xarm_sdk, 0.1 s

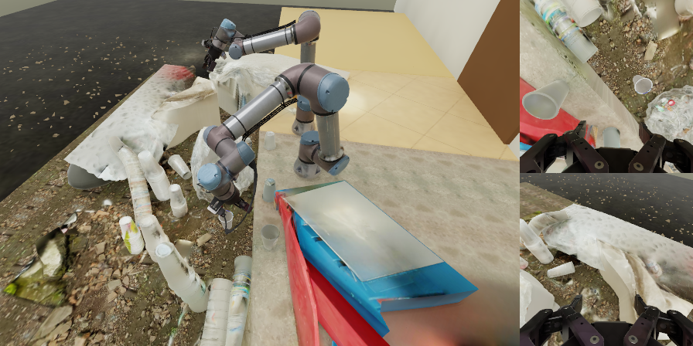R 631 -315 494, 54 15 -83, 38 -92 8, 87. L 315 575 326, -23 -37 -90, 81 -58 3, 88. Camera 192 1258 1171, 5 -72 -69, -100 -6 0
right.set_servo_cartesian([630.9, -314.9, 494.1, 174.7, -33.4, 25.1])
right.set_gripper_position(846)
left.set_servo_cartesian([314.9, 575.2, 325.8, 178.2, 25.9, 53.6])
left.set_gripper_position(850)

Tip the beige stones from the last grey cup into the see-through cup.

right.set_servo_cartesian([631.0, -314.8, 494.2, 174.7, -33.4, 25.1])
right.set_gripper_position(850)
left.set_servo_cartesian([264.1, 620.3, 310.9, 183.4, 10.4, 52.3])
